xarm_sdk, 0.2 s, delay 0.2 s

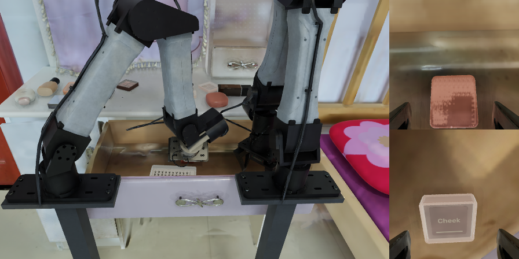R 157 -216 -105, -5 -1 -100, -75 -66 4, 75. L 256 -25 -109, 70 3 -72, 1 -100 -4, 67. Camera -411 -3 413, 84 -5 -55, -5 -100 3
right.set_servo_cartesian([156.9, -216.1, -105.3, 177.4, 1.7, -48.4])
right.set_gripper_position(646)
left.set_servo_cartesian([256.1, -25.3, -109.2, -177.2, -44.0, -1.6])
left.set_gripper_position(583)

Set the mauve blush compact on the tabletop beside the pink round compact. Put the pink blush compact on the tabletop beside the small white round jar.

right.set_servo_cartesian([159.8, -213.6, -122.7, 179.2, 0.7, -48.5])
right.set_gripper_position(647)
left.set_servo_cartesian([264.5, -29.1, -123.6, -178.3, -43.5, -1.7])
left.set_gripper_position(574)
